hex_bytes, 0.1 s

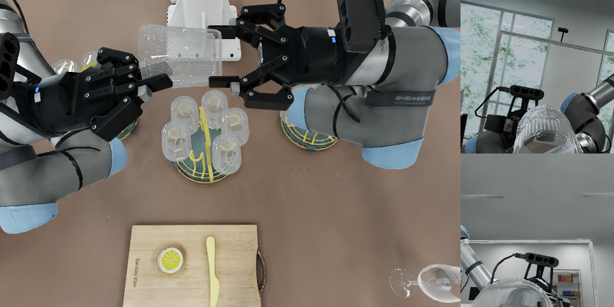R -66 297 234, 94 -34 11, 11 0 -99, 16. L -3 297 269, -100 0 -6, -6 -20 98, 67. Camera 815, 6 91 41, 100 -7 0

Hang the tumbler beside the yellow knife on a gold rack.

8048047FF80080080080E8048007C4800800800B2E
